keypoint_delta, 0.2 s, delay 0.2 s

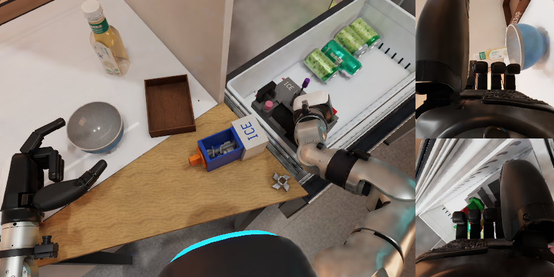R 268 695 334, -2 100 0, 8 0 100, 36, tips -65 73 187, -70 128 192, -56 85 122, -74 95 117, -93 101 109. L -236 467 197, 68 -17 72, 74 13 -66, 97, tips -25 -37 201, -26 -152 207, -29 -83 134, -49 -88 131, -70 -93 128. Camera 630, 0 91 41, 100 0 0

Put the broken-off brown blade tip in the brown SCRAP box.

R502518500503501504501501495t500500500i500500500 L500500500
